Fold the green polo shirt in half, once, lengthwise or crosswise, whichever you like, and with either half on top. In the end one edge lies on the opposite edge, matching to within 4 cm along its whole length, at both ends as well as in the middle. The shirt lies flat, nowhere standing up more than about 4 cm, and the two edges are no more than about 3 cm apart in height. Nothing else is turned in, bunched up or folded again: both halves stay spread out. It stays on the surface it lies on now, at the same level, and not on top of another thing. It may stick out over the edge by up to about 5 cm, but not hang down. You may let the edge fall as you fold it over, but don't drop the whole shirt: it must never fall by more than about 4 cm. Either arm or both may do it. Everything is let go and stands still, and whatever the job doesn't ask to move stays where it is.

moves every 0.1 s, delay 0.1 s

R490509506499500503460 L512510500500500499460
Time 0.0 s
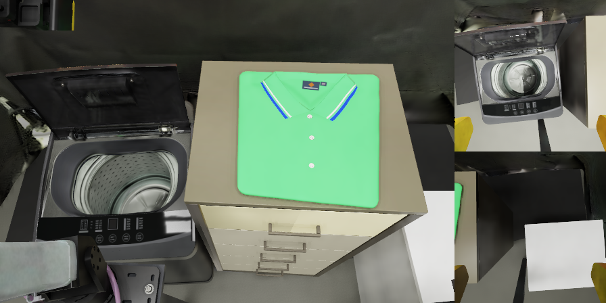C562 R627566326504589546600498495094 L433565334502589546600501495094

R480519512499501507460 L523519499500500498460
R473525516498501509460 L531525499500499497474
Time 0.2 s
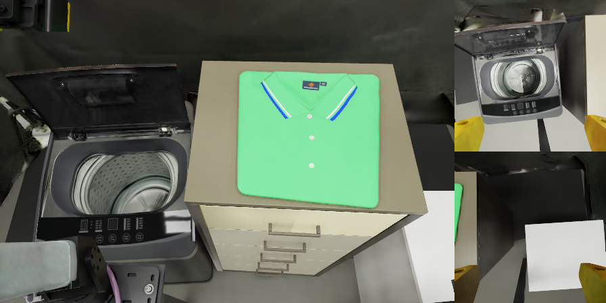C562 R625568327502589545600500496055 L437569333503590544600499493056

R471527519498502511460 L531522500502497497494
R470525522500503512460 L530519503504495497500
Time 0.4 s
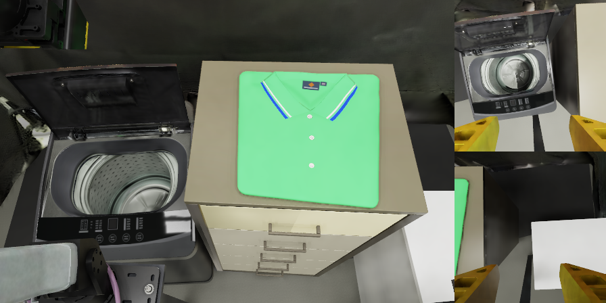C562 R621573329498591542600504496026 L443574332506591542600497491051

R471525522500503512473 L528519504505495497500
R469525523500503513490 L529520505505494497500
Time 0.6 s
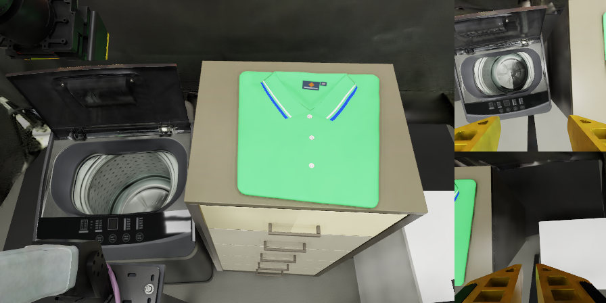C562 R616578331494591541600509495000 L449578332507591541600496491050

R469524524500503513500 L529520505505494497500
R469524523500503513500 L529519506505494497500
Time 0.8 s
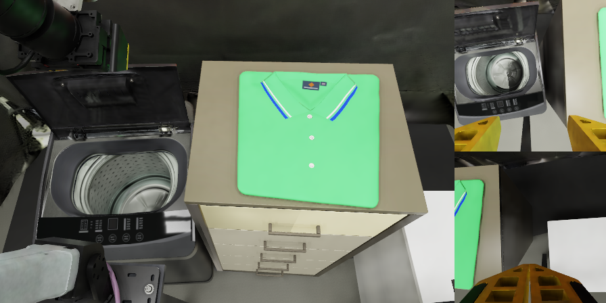C562 R612582334490591540599514494000 L454583331508591541600495492050

R468525522500503513500 L529520506505494496500
R467525523500503514500 L529520506505493496500
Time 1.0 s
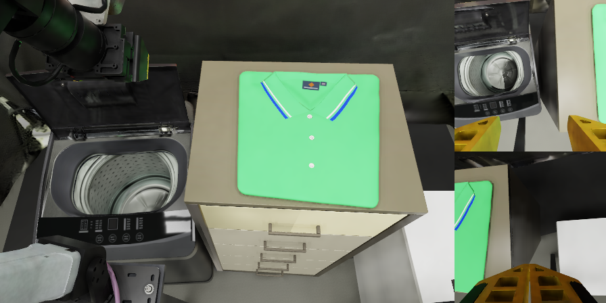C562 R607587337485591539598519493000 L459588331509591541600494492050

R467524523500503513500 L529519506505494496500
R467524523499503514500 L530519506505494496500
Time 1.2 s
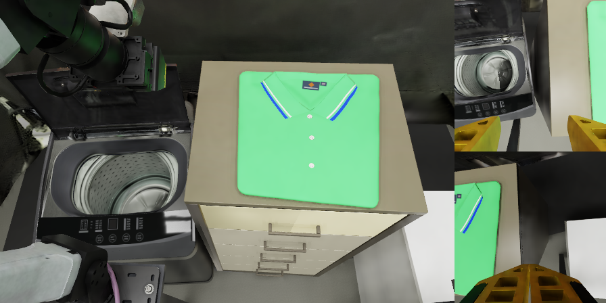C562 R603591340481590538597524492000 L465592331510591541599493493050

R466525523499503514500 L531521507504494496500
R467524522499502514500 L530523507503494496500
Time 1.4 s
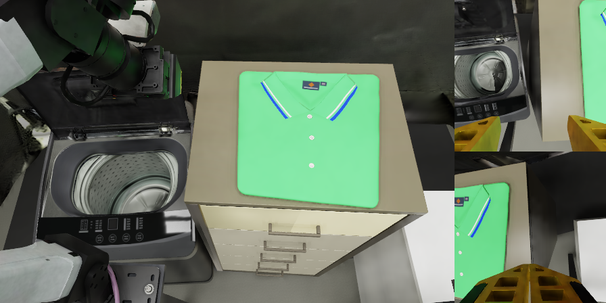C562 R598596343476590537595529490000 L470595331511590542599491493050

R466525522499502514500 L531525507503494496500
R466525522500502514500 L531526507503494496500
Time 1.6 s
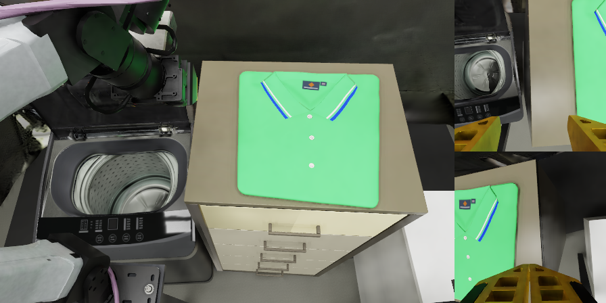C562 R593600346471589536593534489000 L475600331512590542599490494050

R466524521500502513500 L532524507503495496500
R466524521499502513500 L532525507503495496500
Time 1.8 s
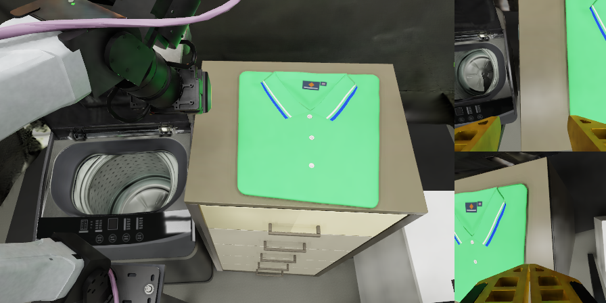C562 R589605348467587535591539488000 L480605330513590541599488495050

R466523522499502513500 L532524507503495496500
R468522521499502513500 L530523506503495496500
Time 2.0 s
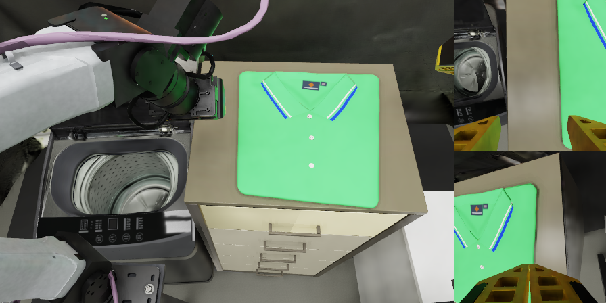C562 R584609351463586535589544487000 L485609330514590541599487495050

R476516515500501511500 L521516507503495497500
R479512513500501510500 L517513507503495498500
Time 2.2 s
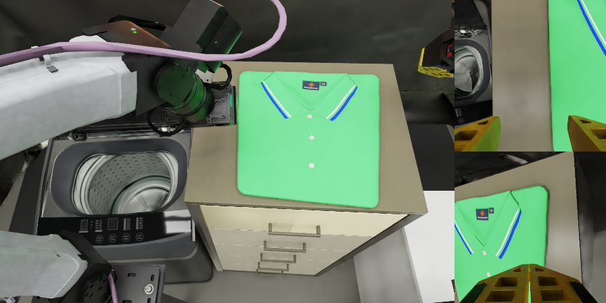C562 R580613354459585534587548485000 L490613330515590541599485496050

R480510511500501508500 L515511506503496498500
R480511510500500508500 L515512504503497499500
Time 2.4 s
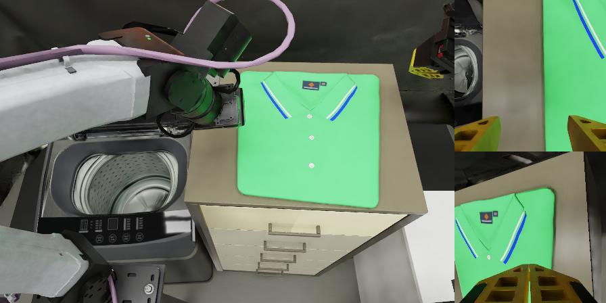C562 R578614356457583536585551485000 L492614331516589543599484497050

R482511508499500507500 L512512503502497499500
R485510506499500506500 L509510503502497500500
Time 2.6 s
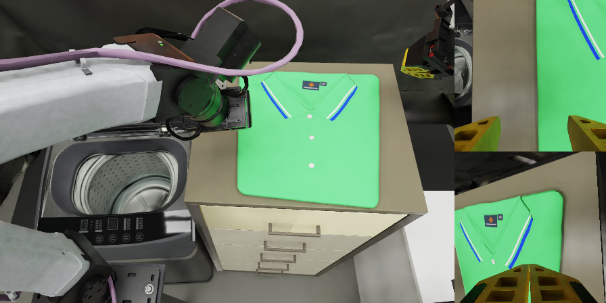C562 R576616357455582535583553485000 L495616331517589543598483498050

R487508505499500505500 L507509503502497500500
R487508504499499505500 L506508502
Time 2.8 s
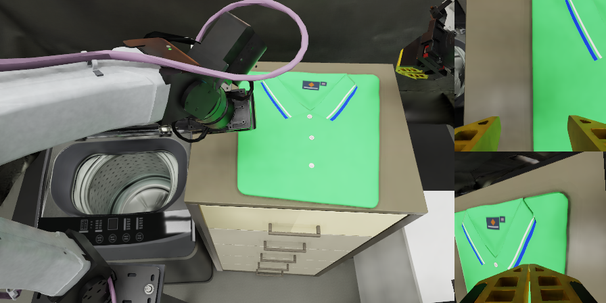C562 R575617358453581536582554484000 L496617331517588543598482498050

R488508503498499505500 L506509502
R489509502498499504500 L505509502
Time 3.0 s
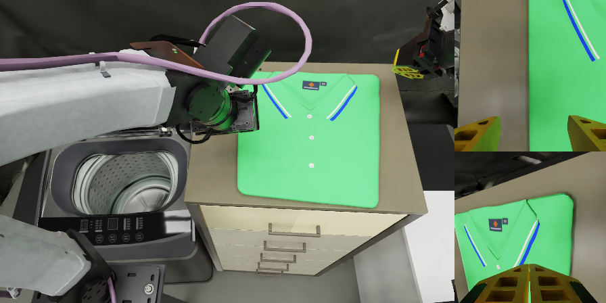C562 R574618359452580536582556484000 L498618332517588544598481499050

R489508502498499504500 L504508501
R491505501499499503500 L502506501
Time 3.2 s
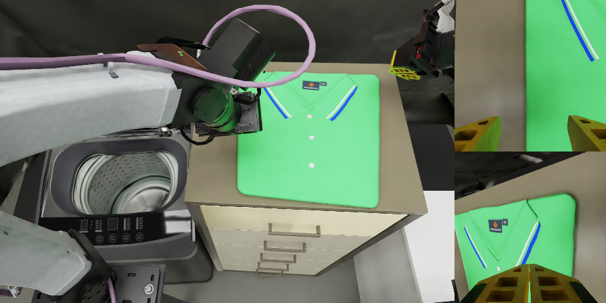C562 R573619359452580535581556483000 L499619332517588544598481499050

R492503500499499503500 L500504501
R494502499 L499504502
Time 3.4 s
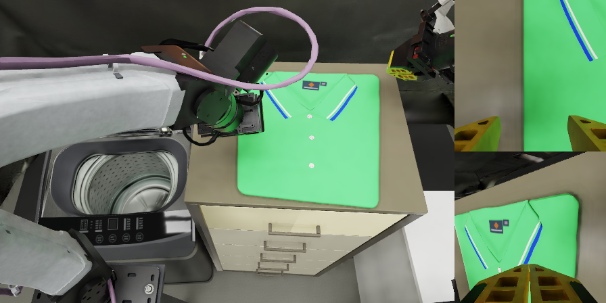C562 R572619359451580535581557483000 L499619332517588544598481499050

R494502498 L498504501
R495503498 L498504501
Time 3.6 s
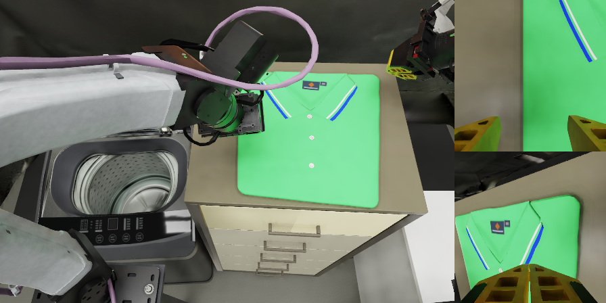C562 R572619360451579536580557483000 L499619332517588544598481499050

R495503498 L498503501
R496503498 L498502500
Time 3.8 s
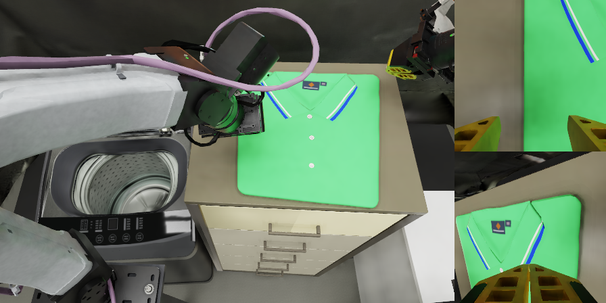C562 R572619359450579535580558484000 L499620332516588545598482500050

R497503498
R498502499
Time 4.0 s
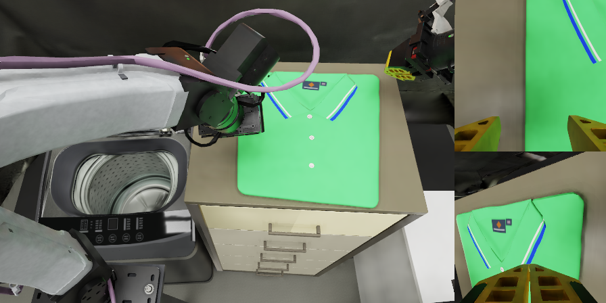C562 R571619359449579534580558484000 L499620332515588545599483500050

hold
hold
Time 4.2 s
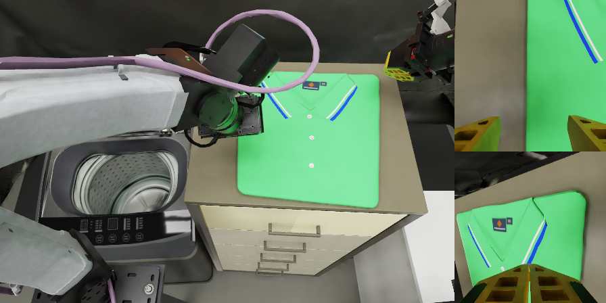C562 R571620359449579534580558484000 L499620332515588545599483500050

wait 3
R500509501 L504514502498501499500
R499517501 L508527505496502499500
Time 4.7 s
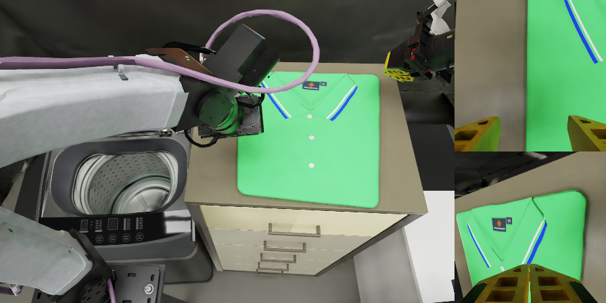C562 R571620359449579534579558484000 L499620332515588545599483500050

R499517501 L508529505496502499500
R498516502500501500500 L508529503495503498500
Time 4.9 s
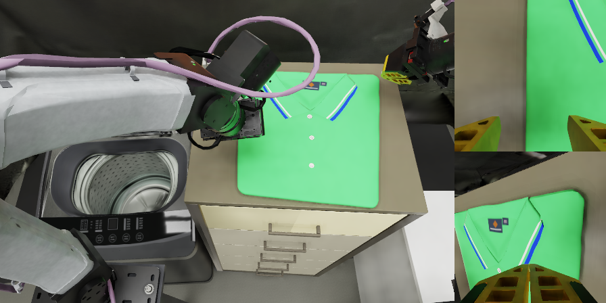C562 R571624358449580533580558483000 L499627332514590542599485500050

R498511504 L508522503497504497500
R498510505503502500500 L508520505497504497500
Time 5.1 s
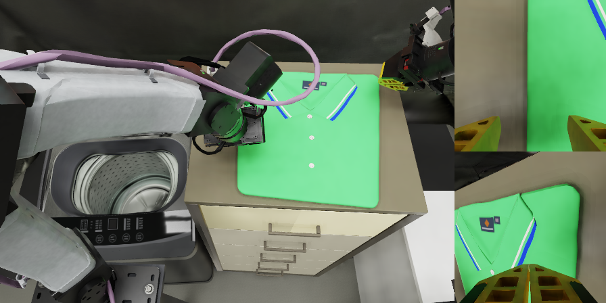C562 R570626358449580533579558482000 L500631332514590540599485499050

R499510505 L506519505497503497500
R500507505 L505513504498502497500
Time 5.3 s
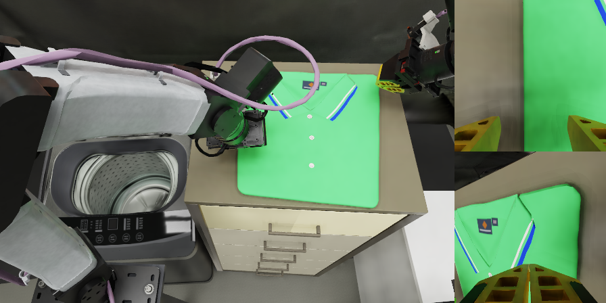C562 R570629358449579533579559482000 L501634332515591539599484499050

R501506506 L504508502499502497500
R501506505 L503505502499502498500
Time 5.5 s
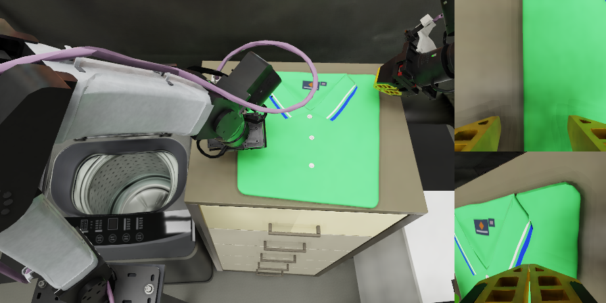C562 R569630359449579534579559482000 L501636333516591539599484498050

R501508504 L502505502
R501509503 L501507501
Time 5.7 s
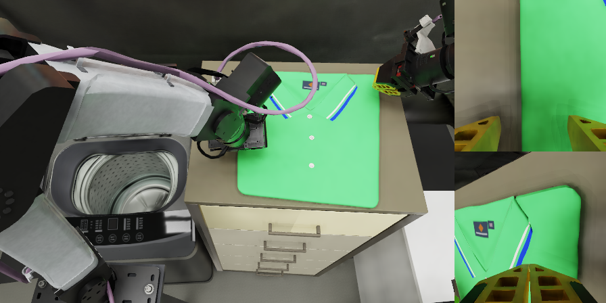C562 R569631359448579534579559482000 L502636333516591539599483498050

R501509503 L501507501
R502509504501502499500 L500507500
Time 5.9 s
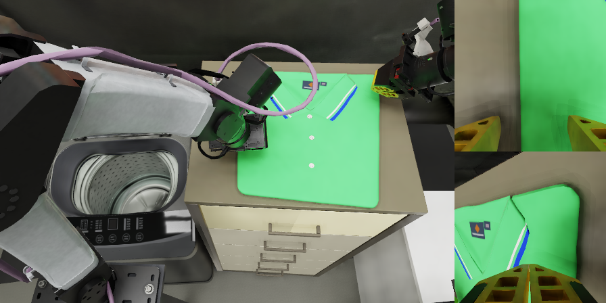C562 R569632359448579534579559482000 L502637333516591539599483498050

R502506504 L501505501
R502503504 L500503500499501499460
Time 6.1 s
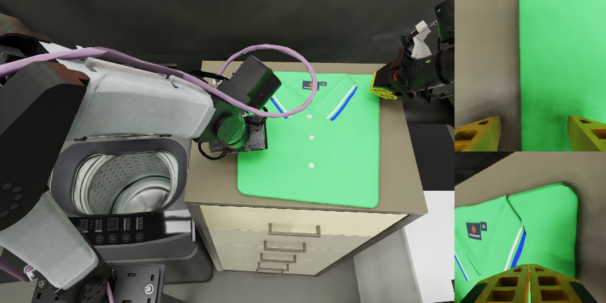C562 R569634359448579534578559482000 L502638333516591539599483498050

R502501503 L501502501499501499460
R502500503 L500502500499501499468
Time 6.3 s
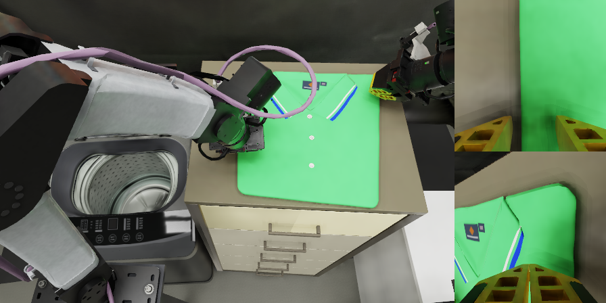C562 R569634359448578534578559482000 L502638333516591539599483498012

R502500502 L500502500499502499488
R502500501 L500502499498501499492
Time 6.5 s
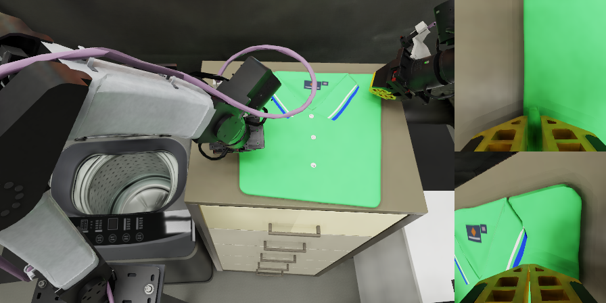C562 R569634360449579535579559482000 L502638333517591539598483498009

L500502499498501499492
L500502499499501500492
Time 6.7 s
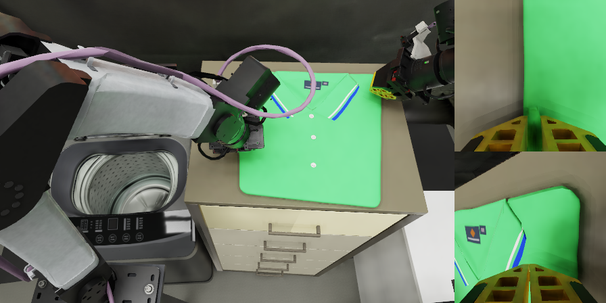C562 R570634360450579535579559482000 L502638333517591539598482497008

hold
hold
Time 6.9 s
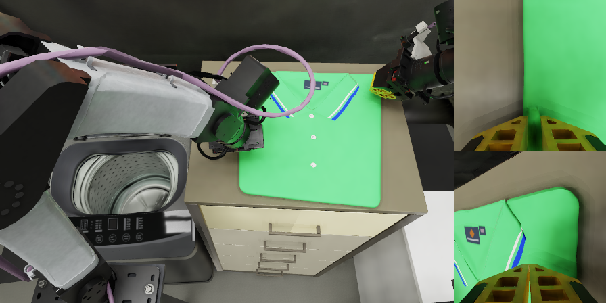C562 R570634360450579536579559482000 L502638333518591539598482497009

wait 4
R502509499 L498490499501500501492
R505518499 L498478499502500502492
R505517499 L501464499504501503492
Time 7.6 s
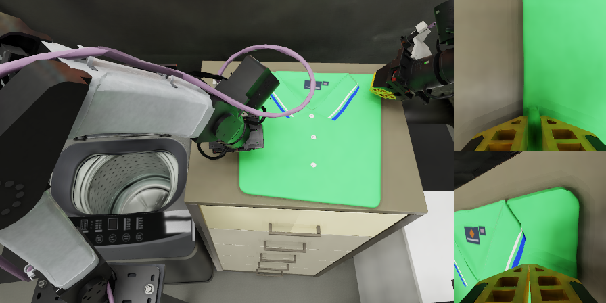C562 R570635360450579536579559481000 L502638333517591538598483497009

R504513499 L504450498506501503492
R502503502 L506446501508501502492
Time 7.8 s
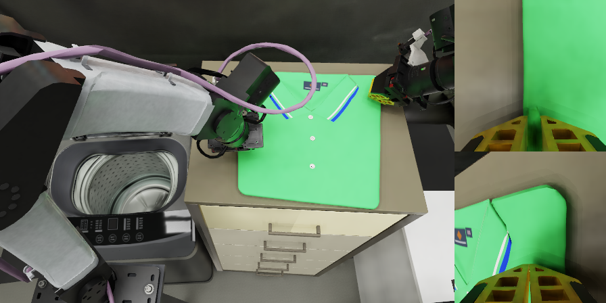C562 R570638359450580534579558481000 L501634333515591538599485497009

R502501502 L513443499509501502492
R502502501 L516444498509502503492
